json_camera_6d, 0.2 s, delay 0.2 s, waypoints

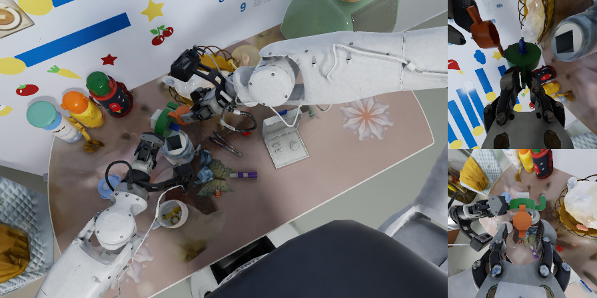R -82 -94 659, -74 16 66, 37 -72 59, 60. L -180 -27 700, 18 -80 57, -19 54 82, 8. Camera 914, 0 -26 -97
{"right": {"position": [-0.082, -0.094, 0.659], "rotation": [-0.567, -0.679, -0.466, 0.370, -0.716, 0.592], "gripper": 0.060}, "left": {"position": [-0.180, -0.027, 0.700], "rotation": [0.966, 0.254, 0.059, -0.193, 0.544, 0.817], "gripper": 0.008}}

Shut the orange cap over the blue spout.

{"right": {"position": [-0.092, -0.094, 0.669], "rotation": [-0.580, -0.678, -0.451, 0.370, -0.713, 0.596], "gripper": 0.060}, "left": {"position": [-0.180, -0.026, 0.699], "rotation": [0.966, 0.253, 0.052, -0.189, 0.552, 0.813], "gripper": 0.000}}
